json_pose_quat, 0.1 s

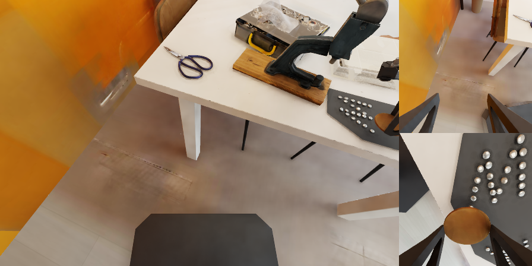R 431 -406 61, -1 2 -100, 76 -65 -2, 59. L 410 450 179, 73 -13 -67, -17 -99 1, 64. Base. Camera 218 23 383, 50 0 -87, 0 -100 0
{"right": {"position": [0.431, -0.406, 0.061], "rotation": [0.010, -0.908, -0.419, -0.001], "gripper": 0.059}, "left": {"position": [0.410, 0.450, 0.179], "rotation": [0.038, 0.912, -0.075, 0.402], "gripper": 0.064}, "base": [0.000, 0.000, 0.000]}

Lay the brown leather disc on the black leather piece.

{"right": {"position": [0.435, -0.422, 0.062], "rotation": [0.011, -0.900, -0.436, 0.002], "gripper": 0.019}, "left": {"rotation": [0.037, 0.912, -0.074, 0.402]}}
